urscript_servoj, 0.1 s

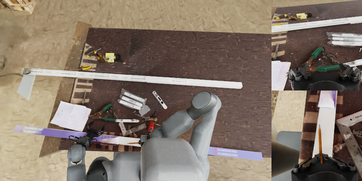R joints 44 72 -112 136 93 -22 22, 173 19 49, -3 34 -94, 100 8 0, 7. L joints 116 -69 -71 -137 -23 34 32, 294 323 142, 77 -23 -59, -28 -96 1, 89. Camera 59 59 1277, 41 0 -91, 2 -100 1
servoj([0.7627, 1.2595, -1.9511, 2.3689, 1.6283, -0.3906, 0.3894]) # right
rq_move(235) # right
servoj([2.0320, -1.2075, -1.2470, -2.3829, -0.4073, 0.5954, 0.5584]) # left
rq_move(0) # left

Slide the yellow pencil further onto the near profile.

servoj([0.7677, 1.2580, -1.9520, 2.3632, 1.6253, -0.3923, 0.3841]) # right
rq_move(249) # right
